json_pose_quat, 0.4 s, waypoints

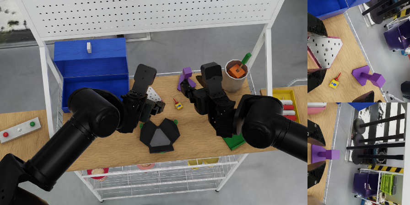R 638 -115 209, 80 14 -59, 17 -98 0, 33. L 608 19 161, 54 -30 -79, -50 -87 -1, 58. Camera 146 60 1100, 43 -5 -90, -11 -99 0
{"right": {"position": [0.638, -0.115, 0.209], "rotation": [0.038, -0.888, -0.078, -0.452], "gripper": 0.033}, "left": {"position": [0.608, 0.019, 0.161], "rotation": [0.078, 0.914, -0.245, 0.314], "gripper": 0.058}}

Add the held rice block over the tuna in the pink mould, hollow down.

{"right": {"gripper": 0.034}, "left": {"position": [0.611, 0.021, 0.161], "rotation": [0.072, 0.915, -0.246, 0.312], "gripper": 0.047}}
